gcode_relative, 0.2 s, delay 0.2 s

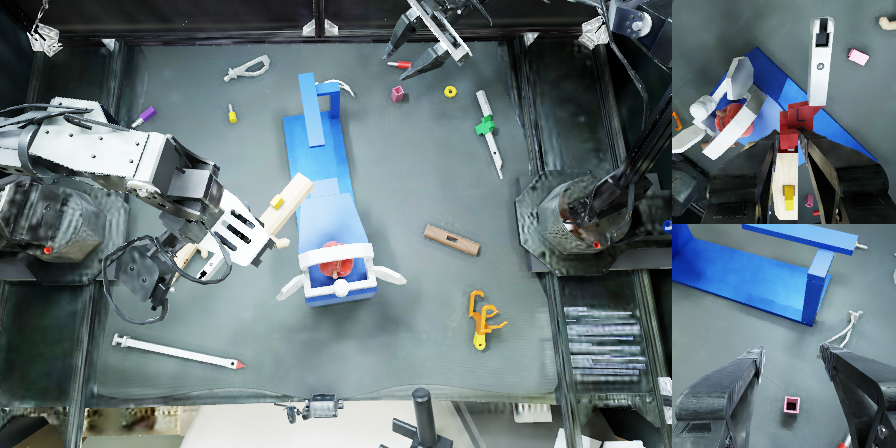R 272 -140 132, -44 73 -51, 85 52 1, 43. L -73 93 252, -11 -16 -98, 60 77 -20, 14. Camera -198 -18 812, 25 -1 -97, -2 -100 1

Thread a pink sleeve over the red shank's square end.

T1 G91 G1 X7.3 Y-11.1 Z-26.0 A0.4 B-0.2 C-1.0 S43.6
T2 G91 G1 X0.0 Y0.0 Z0.0 A0.0 B0.0 C0.0 S0.0
